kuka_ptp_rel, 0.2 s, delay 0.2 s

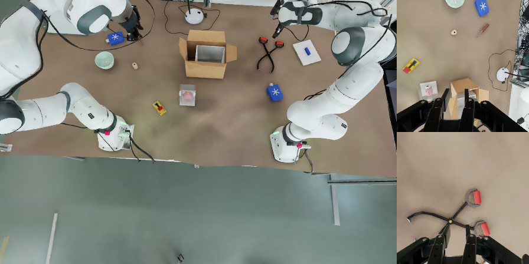R joints -23 22 32 -113 -11 135 -50, 624 -439 153, 7 7 -99, 90 -43 3, 32. L joints -43 -43 -1 -135 10 110 -132, 315 283 464, 34 -8 -94, 94 -4 34, 31. Camera -317 -10 1201, 26 1 -97, 6 -100 1

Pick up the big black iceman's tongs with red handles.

R: PTP_REL {A1 -1.22, A2 1.85, A3 -0.42, A4 1.99, A5 -0.39, A6 -0.69, A7 -4.49}
R: GRIP(31.9)
L: GRIP(30.5)
